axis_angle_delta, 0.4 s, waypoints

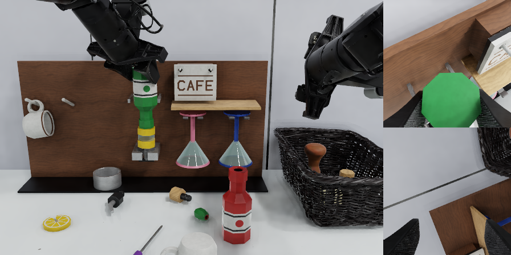R 493 -186 250, 94 4 -33, -33 27 -90, 63. L 570 106 241, 62 -36 -69, -52 -86 -2, 44. Camera -185 29 355, 96 -2 -28, -2 -100 0

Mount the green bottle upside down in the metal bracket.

right rotation: -0.13 -0.71 -0.70 0.1; gripper: 6.4
left position: -0.1 0.3 -0.3; rotation: 0.04 0.95 0.31 1.1; gripper: 3.2
